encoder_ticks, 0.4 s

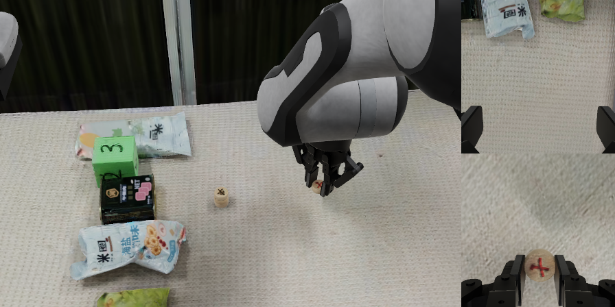R joints 4 14 1 -137 1 151 5, 501 -199 77, 0 1 -100, -71 -70 -1, 22. L joints 1 -40 0 -152 -1 114 45, 340 250 312, 2 -1 -100, -100 -2 -2, 85. Camera -131 -27 800, 70 -3 -72, -4 -100 0
2096,2208,2061,491,2054,3767,2109,22,2056,1594,2046,314,2037,3342,2557,85

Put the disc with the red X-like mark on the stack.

2152,2231,2080,532,2036,3747,2201,0,2056,1594,2046,314,2037,3342,2557,85
